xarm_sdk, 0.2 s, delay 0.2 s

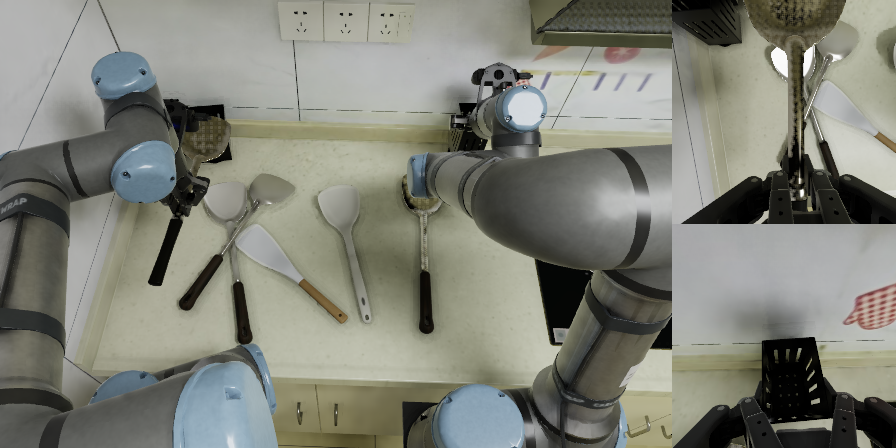R 643 -329 132, 60 1 -80, 2 -100 0, 62. L 352 239 212, 0 0 -100, -8 -100 0, 18. Camera -157 -55 994, 53 2 -85, 4 -100 0
right.set_servo_cartesian([642.6, -328.9, 131.7, 179.8, -37.1, 1.0])
right.set_gripper_position(600)
left.set_servo_cartesian([351.6, 239.0, 212.1, -179.8, -0.2, -4.7])
left.set_gripper_position(174)

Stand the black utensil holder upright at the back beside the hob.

right.set_servo_cartesian([641.0, -332.2, 116.6, 179.9, -37.2, 0.2])
right.set_gripper_position(850)
left.set_servo_cartesian([351.7, 239.0, 211.9, -179.7, -0.2, -4.7])
left.set_gripper_position(2)
